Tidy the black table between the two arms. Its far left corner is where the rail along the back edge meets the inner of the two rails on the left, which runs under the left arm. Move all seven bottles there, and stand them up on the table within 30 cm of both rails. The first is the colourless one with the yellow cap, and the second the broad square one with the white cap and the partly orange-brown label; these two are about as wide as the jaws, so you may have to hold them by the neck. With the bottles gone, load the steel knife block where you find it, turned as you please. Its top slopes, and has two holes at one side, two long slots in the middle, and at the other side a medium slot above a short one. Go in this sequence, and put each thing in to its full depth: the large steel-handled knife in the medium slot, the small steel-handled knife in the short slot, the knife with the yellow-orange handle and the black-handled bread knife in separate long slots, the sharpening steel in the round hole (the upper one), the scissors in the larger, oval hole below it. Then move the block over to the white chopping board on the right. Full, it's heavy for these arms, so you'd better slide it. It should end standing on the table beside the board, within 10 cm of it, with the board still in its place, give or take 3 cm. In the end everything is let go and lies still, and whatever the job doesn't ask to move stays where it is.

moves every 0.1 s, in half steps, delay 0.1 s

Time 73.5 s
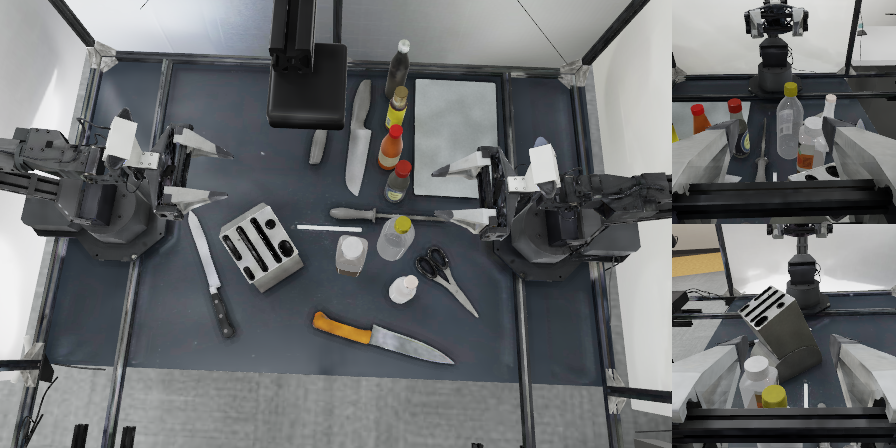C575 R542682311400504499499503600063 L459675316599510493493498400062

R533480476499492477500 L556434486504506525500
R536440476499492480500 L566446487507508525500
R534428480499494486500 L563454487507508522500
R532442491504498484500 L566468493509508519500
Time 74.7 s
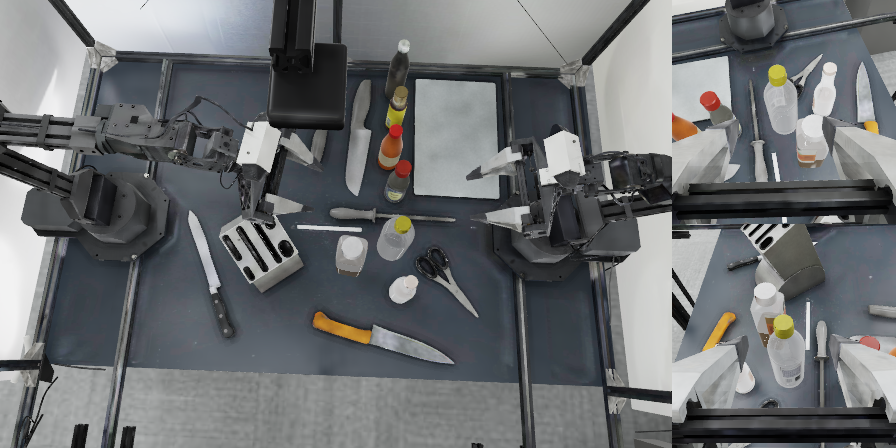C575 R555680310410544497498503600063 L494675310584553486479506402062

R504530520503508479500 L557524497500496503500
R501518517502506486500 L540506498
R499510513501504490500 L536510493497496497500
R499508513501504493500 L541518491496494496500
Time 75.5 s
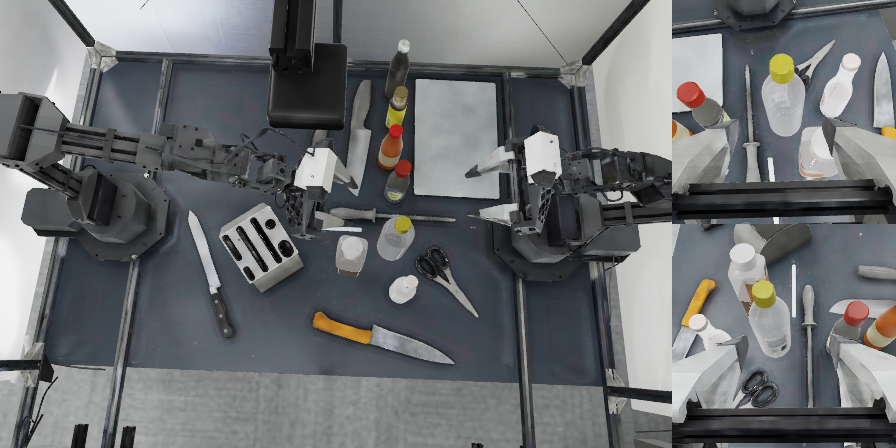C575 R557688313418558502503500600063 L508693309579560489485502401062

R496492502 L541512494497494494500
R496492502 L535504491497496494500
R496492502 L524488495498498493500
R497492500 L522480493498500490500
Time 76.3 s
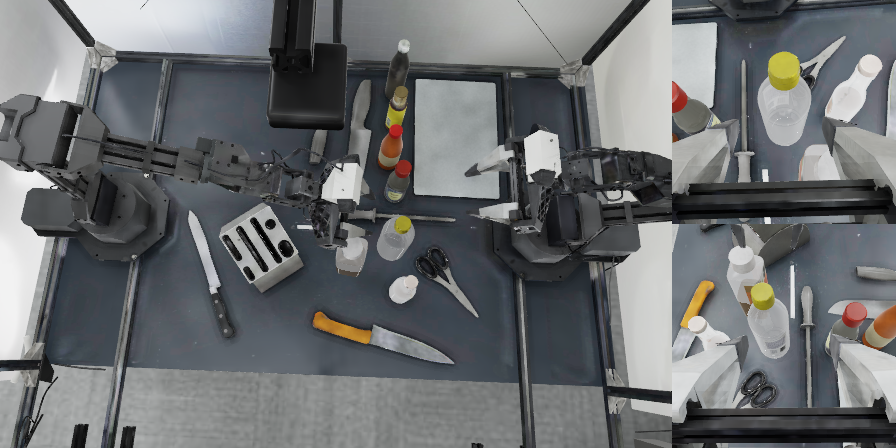C575 R556687314418558503503500600063 L517705308578562492489500401062

L517470494498498490500
L518470495500498492500
L518470495500500492500
L513466495500502492500
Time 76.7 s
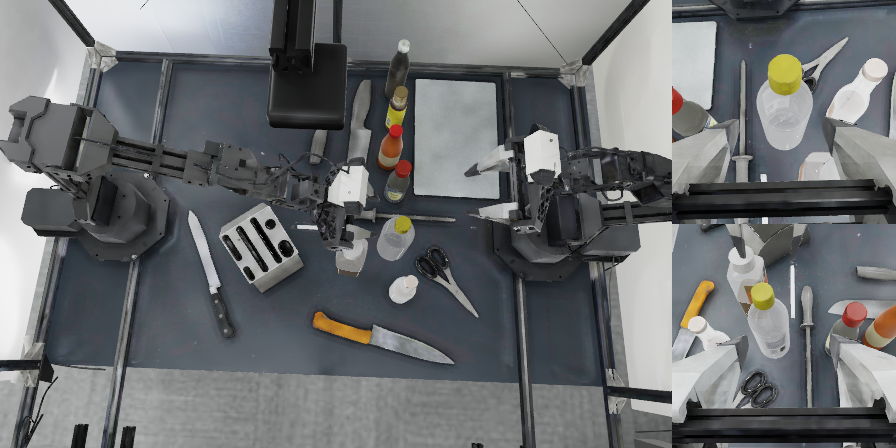C575 R556687314418558503503500600063 L519707308578562492490500400062

L508462497498500490500
L506460497498500490500
L506458497498500490500
L506458497498500490500
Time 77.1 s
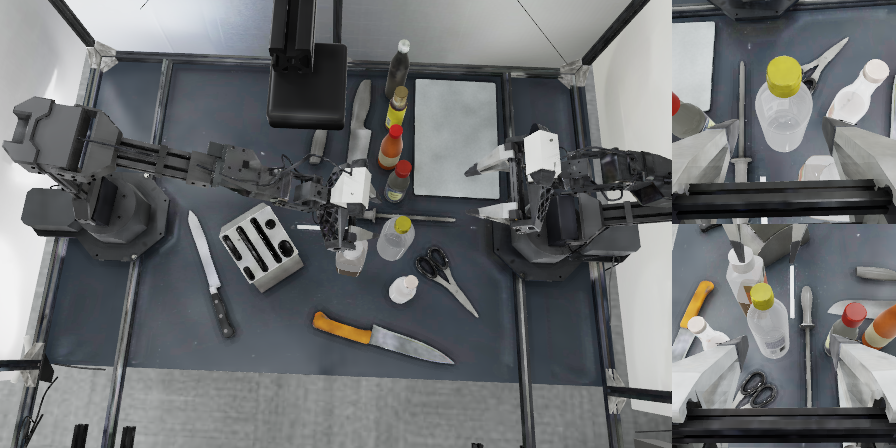C575 R556687314418558503504500600063 L520708307578562492490500401062

L504460498500500492500
L503462500500500492500
L501468499498500493500
L500472497500502494500
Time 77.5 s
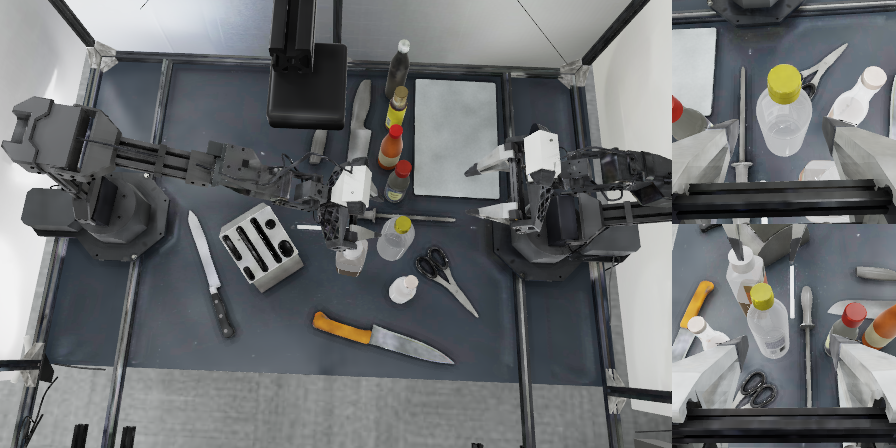C575 R556687314418558503504500600063 L521705307579561492490500400062

L500482497
L499494499
hold
hold
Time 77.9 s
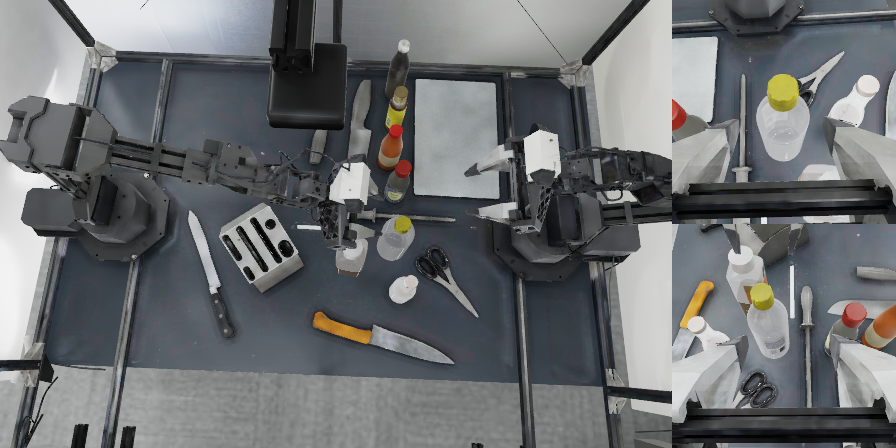C575 R556687314418558503503500600063 L521702307580559491490500401062

hold
hold
hold
hold
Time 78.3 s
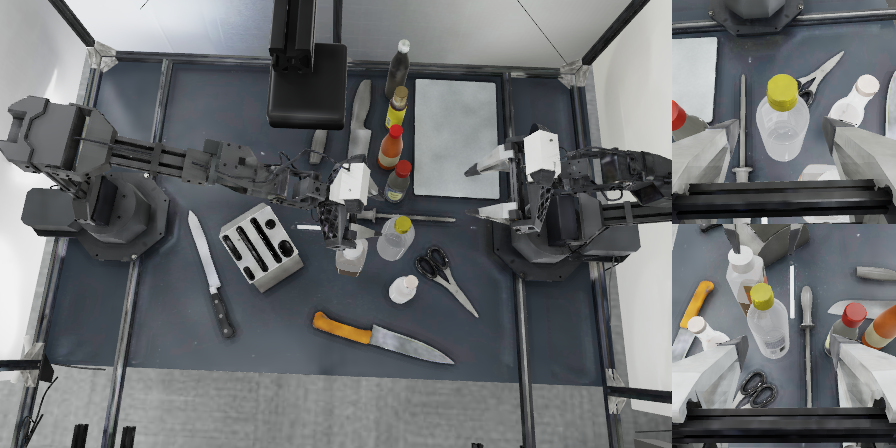C575 R556687314418558503503500600063 L521702307580559491489500401062

L521514498
L538526494
L538530494
L535534494
L534534493
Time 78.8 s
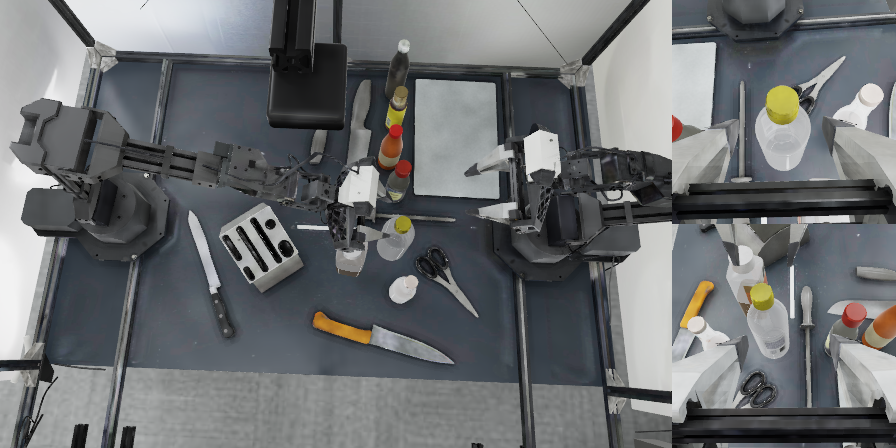C575 R556687314418558503503500600063 L525704306581558491489500401062

L535536494
L527530495
L522528496
L520524496
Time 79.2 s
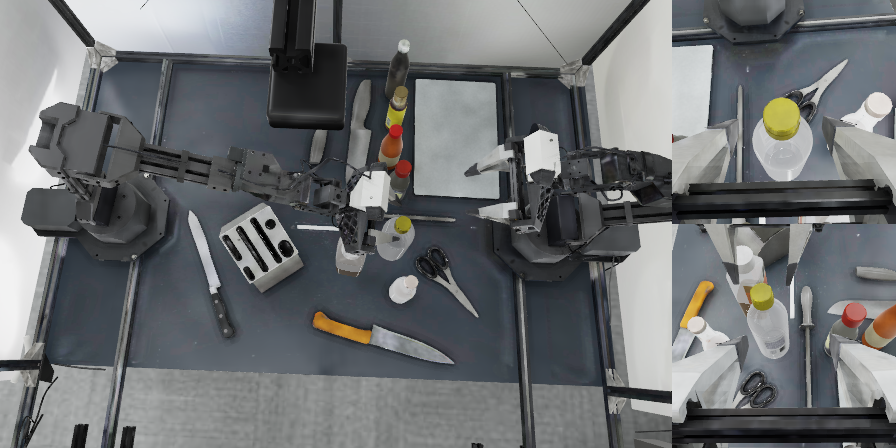C575 R556687314418558503504500600063 L529707306581559491489500401062

L520524496
L520524499
L520524496
L520522496
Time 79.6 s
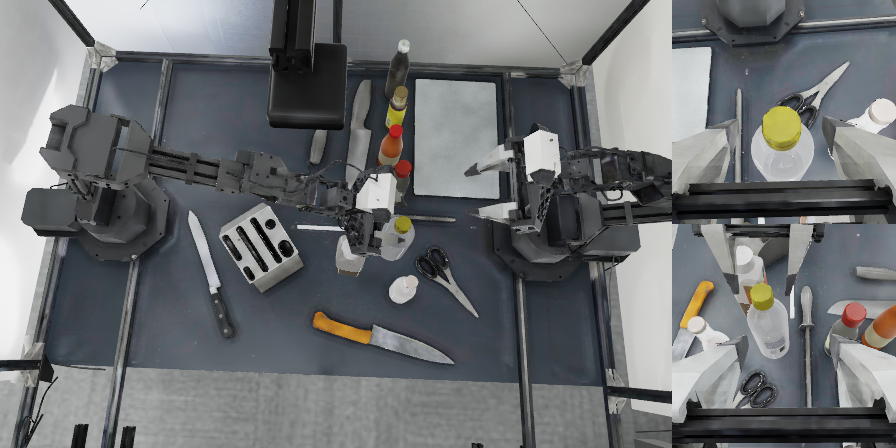C575 R556687314418558503504500600063 L532709306581559491489500401062

L514520499
L508518500
L506514497
L506514500
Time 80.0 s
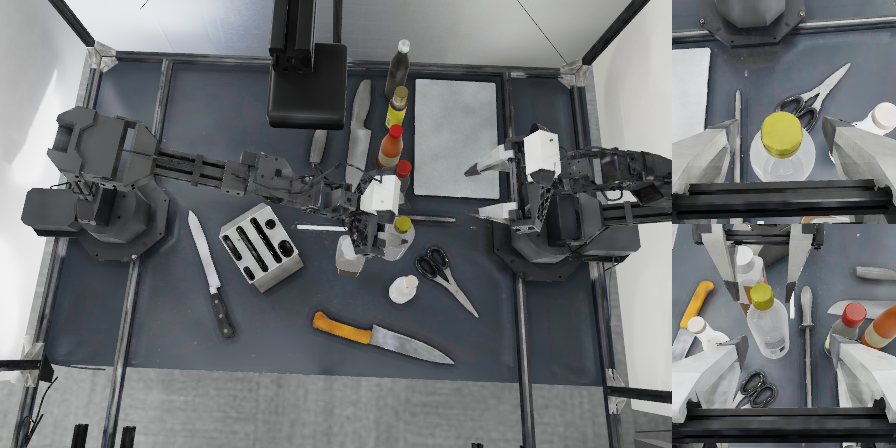C575 R556687314418558503504500600063 L533710305581559491489500401062

L504514498
L506514500499498501460
L503510500499498501460
L503508500500498500460
L501502499500500500470
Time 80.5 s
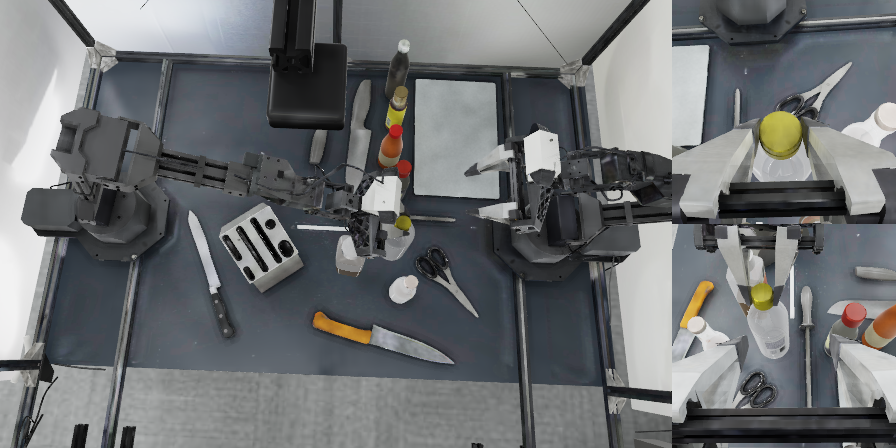C575 R556687314418558503504500600063 L534711305580559492490500401030

L500502500500500500471
L500504500500500500471
L500502500500500500471
hold
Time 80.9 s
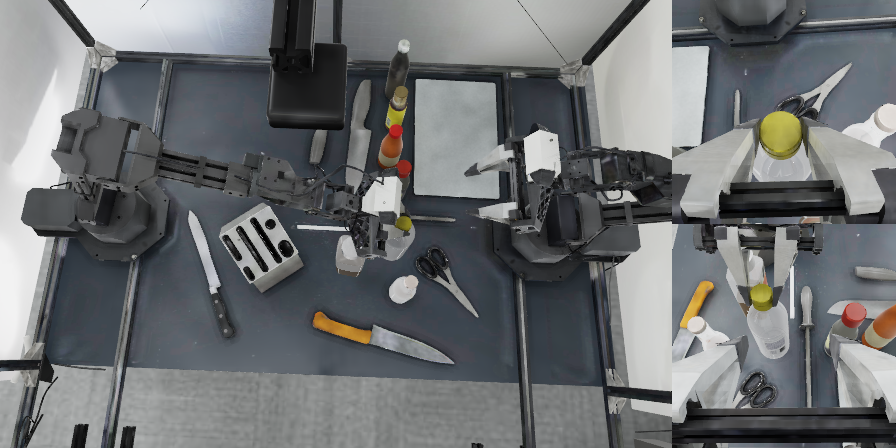C575 R556687314418558503504500600063 L534711305581559492490500401030

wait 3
L499478499
L499452499
L500416503501498501490
L503378508500496497490
L511346521500488492490
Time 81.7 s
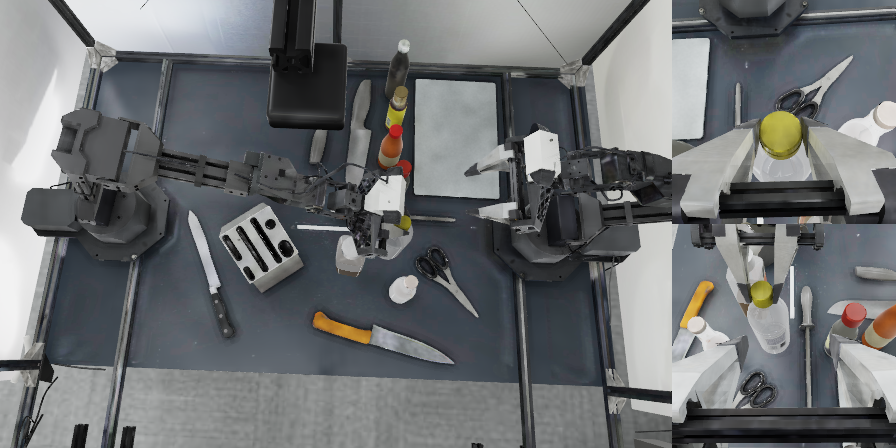C575 R556687314418558503504500600063 L534709306577563493491500400030

L516322539498480487490
L509356532499486486490
L506358541501484487490
L505344554499478489490
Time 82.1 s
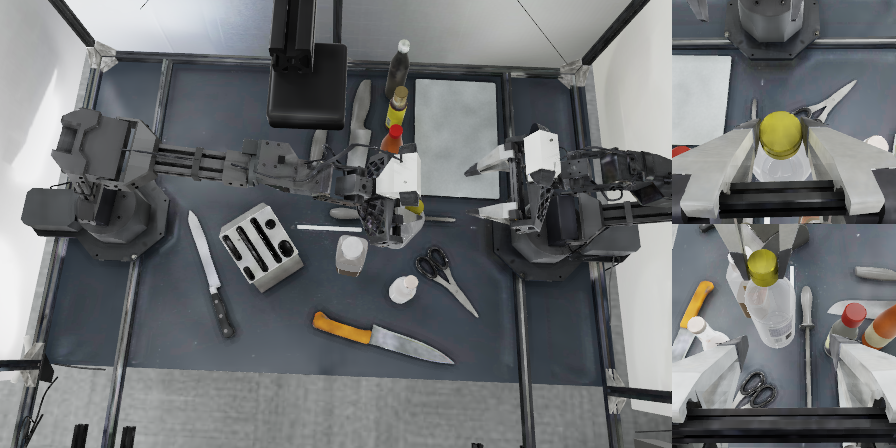C575 R556687314418558503504500600063 L536693308577564499498500400030

L492336577501472487490
L479352594501468490490
L456398595501470493490
L443424589502474491490
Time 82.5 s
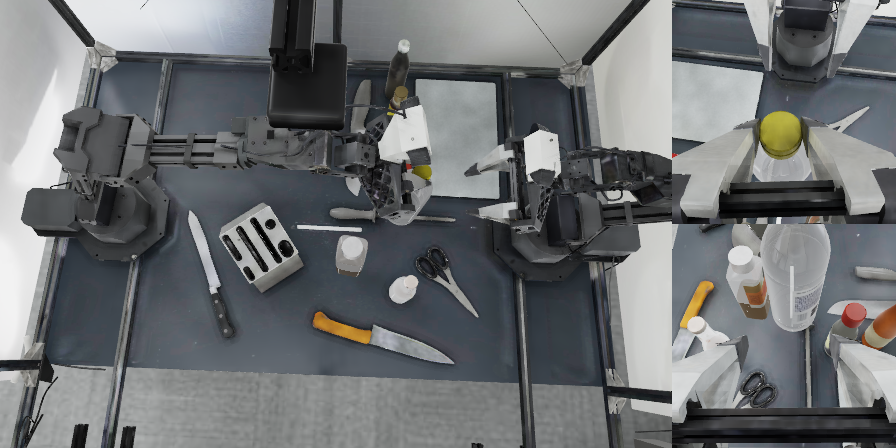C575 R556687314418558503504500600063 L536674318577563510513500401030

L431436578502478491490
L443438554501486490490
L439450550501488490490
L429464551501486490490
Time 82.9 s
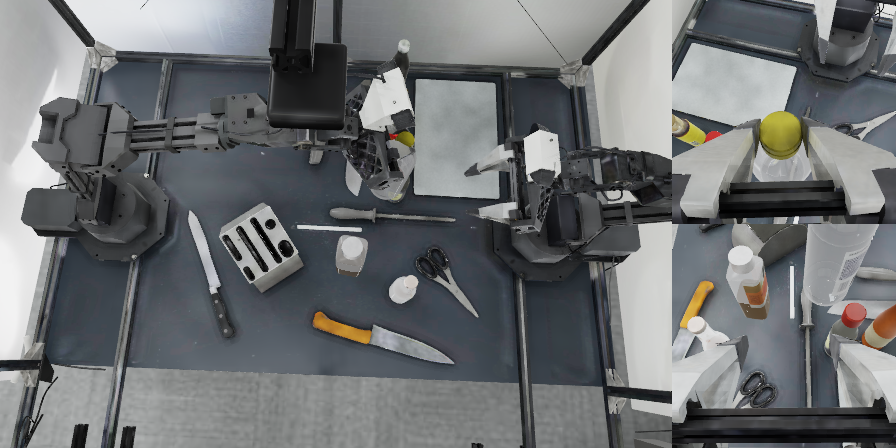C575 R556687314418558503504500600063 L528671329575563519524501403030

L419468559501484490490
L437464551504488490490
L437468554504488490490
L432476554502488491490
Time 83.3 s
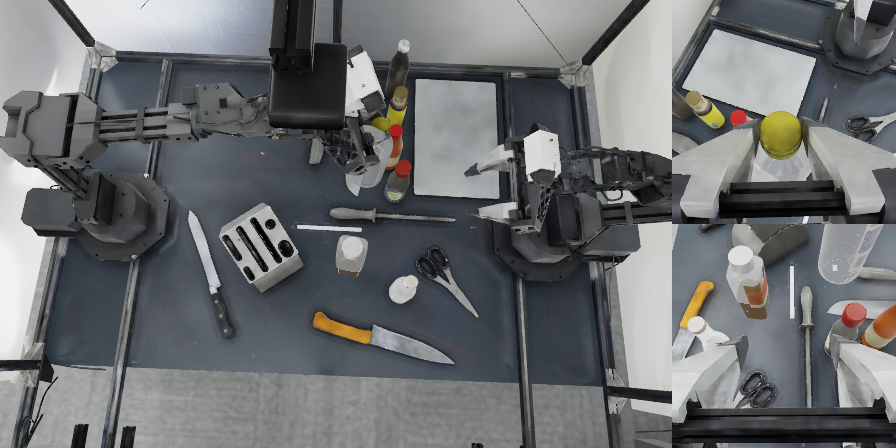C575 R556687314418558503504500600063 L519671336574563524530501405030

L421478560502486491490
L440474548502488491490
L440478548502488491490
L434482548502488491490
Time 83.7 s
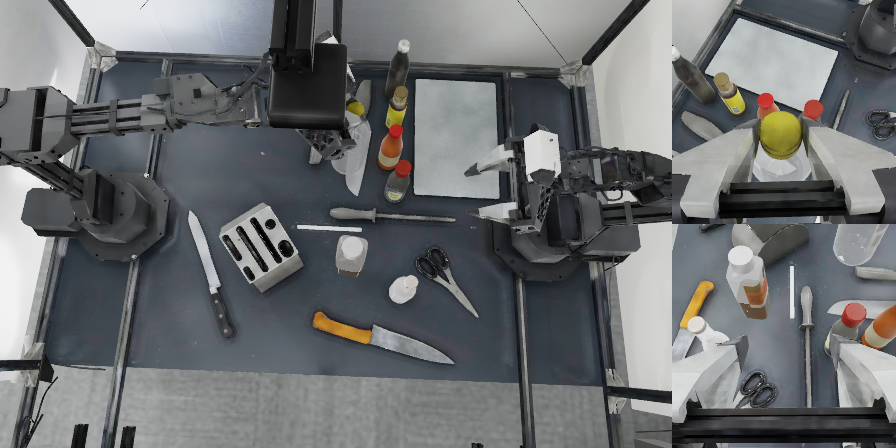C575 R556687314418558503504500600063 L509673343573563529536501407030

L422486556502486491490
L440482548504488493490
L440486548503488494490
L434492548503488494490
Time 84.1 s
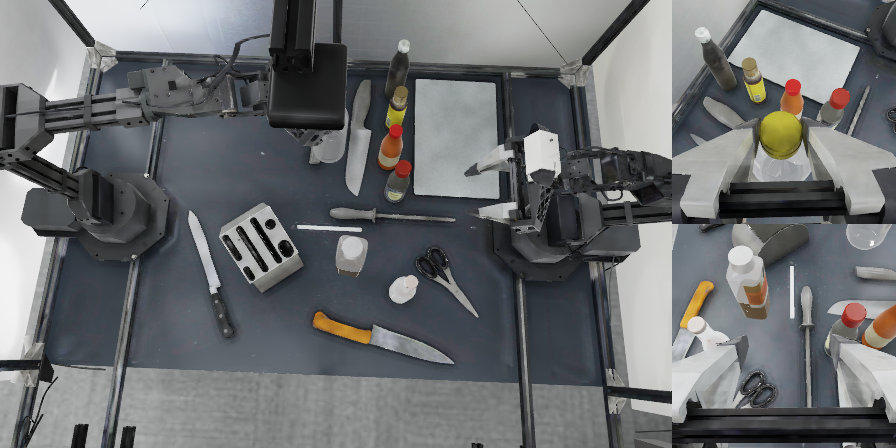C575 R556687314418558503504500600063 L500674350571562533542501409030

L426492554501486493490
L443488545503488494490
L443492545503488494490
L437496545503490494490
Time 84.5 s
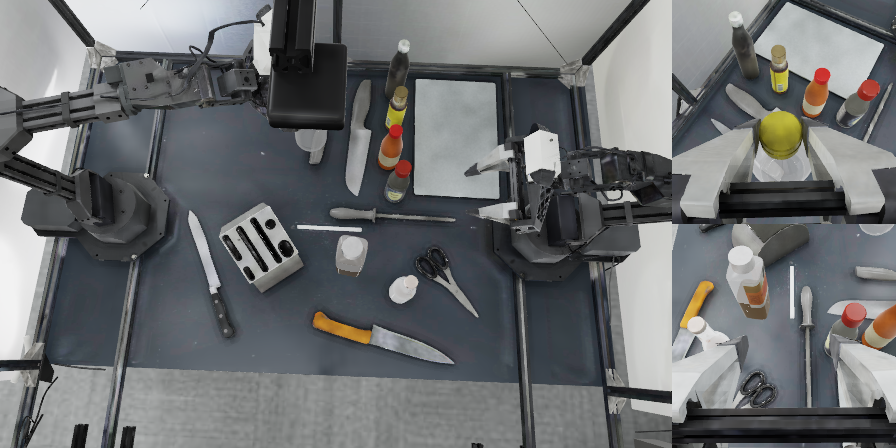C575 R556687314418558503504500600063 L490676357569562538548500412030

L426498554503488494490
L441494547504488496490
L444496544504488496490
L440500542504490496490
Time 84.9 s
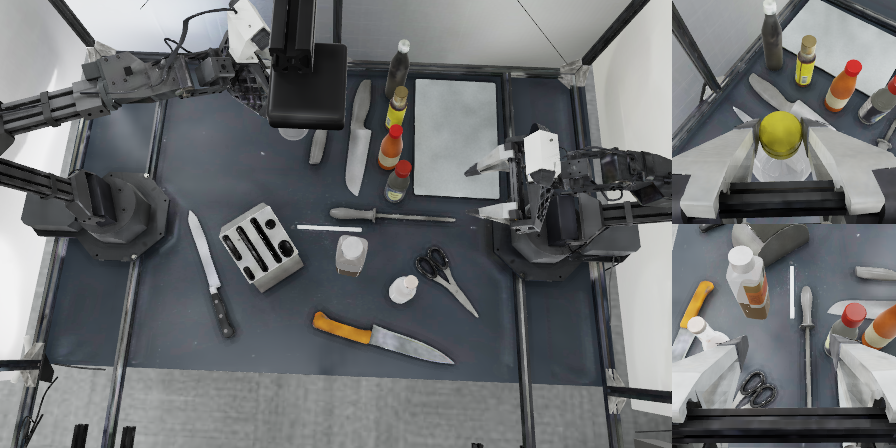C575 R556687314418558503504500600063 L480678365567561542553500416030

L429504551503488497490
L444500544503488497490
L445500542501488496490
L441504541503490497490
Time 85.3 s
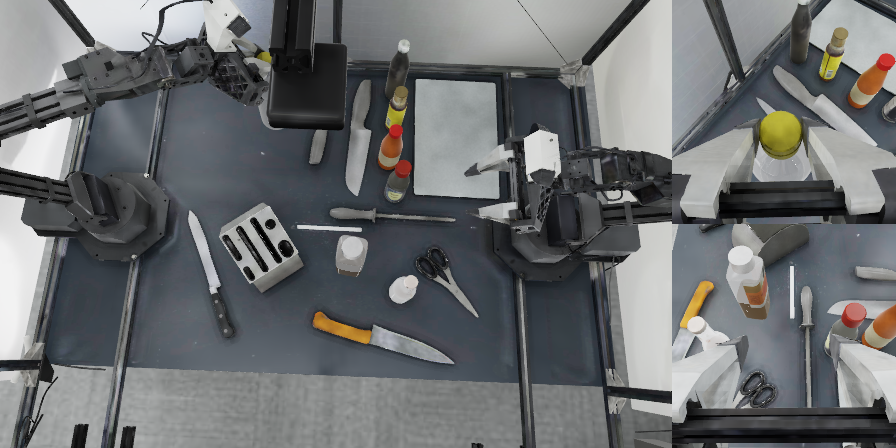C575 R556687314418558503504500600063 L471680372564561546559500419030

L429506551503488497490
L445502542503488497490
L445502542501488496490
L442506539503490497490
